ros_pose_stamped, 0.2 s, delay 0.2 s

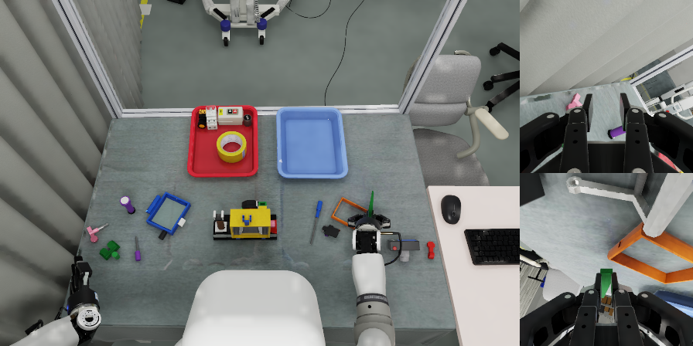R 529 -390 62, 69 -31 -66, 15 95 -29, 13. L 324 499 165, 87 42 -25, 44 -46 77, 31. Camera -14 -23 1292, 49 0 -87, 1 -100 0
right_pose: {position: {x: 0.5293, y: -0.3902, z: 0.0620}, orientation: {x: 0.015, y: 0.910, z: -0.163, w: 0.380}}
right_gripper: {position: 0.0135}
left_pose: {position: {x: 0.3239, y: 0.4985, z: 0.1649}, orientation: {x: 0.610, y: 0.502, z: 0.596, w: 0.143}}
left_gripper: {position: 0.0312}

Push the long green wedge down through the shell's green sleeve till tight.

right_pose: {position: {x: 0.5471, y: -0.3433, z: 0.0812}, orientation: {x: -0.230, y: 0.838, z: -0.249, w: 0.427}}
right_gripper: {position: 0.0000}
left_gripper: {position: 0.0308}
